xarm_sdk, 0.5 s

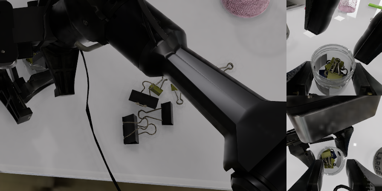R 350 119 91, 17 42 -89, 94 19 27, 30. L 353 126 28, 50 -76 -41, -83 -56 2, 49. Camera 10 1 853, 34 -3 -94, 5 -100 5
right.set_servo_cartesian([349.8, 119.2, 91.5, 162.9, -21.3, 107.7])
right.set_gripper_position(285)
left.set_servo_cartesian([352.9, 126.2, 28.0, 177.3, -66.0, -53.6])
left.set_gripper_position(469)

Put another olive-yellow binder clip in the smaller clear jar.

right.set_servo_cartesian([354.3, -23.7, 83.3, 171.5, -8.4, 112.9])
right.set_gripper_position(294)
left.set_servo_cartesian([352.8, 126.3, 27.8, 177.2, -66.0, -53.4])
left.set_gripper_position(414)
